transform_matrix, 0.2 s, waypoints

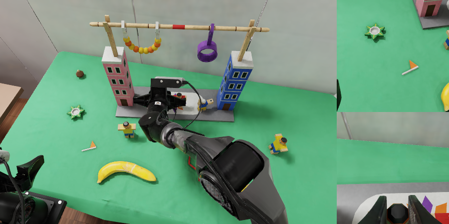R 437 51 108, 85 13 -51, 15 -99 1, 17. L 99 302 240, 80 -1 -60, 2 -100 4, 100. Camera 10 -66 724, 49 11 -86, 21 -98 0
right matrix: 0.505 0.151 0.850 0.437 0.084 -0.989 0.125 0.051 0.859 0.008 -0.512 0.108; gripper: 0.017
left matrix: 0.605 0.018 0.796 0.099 0.044 -0.999 -0.010 0.302 0.795 0.041 -0.605 0.240; gripper: 0.100

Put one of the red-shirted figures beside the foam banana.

right matrix: 0.494 0.185 0.850 0.408 0.093 -0.983 0.159 0.053 0.865 0.000 -0.502 0.123; gripper: 0.000
left matrix: 0.605 0.018 0.796 0.099 0.044 -0.999 -0.011 0.302 0.795 0.042 -0.605 0.240
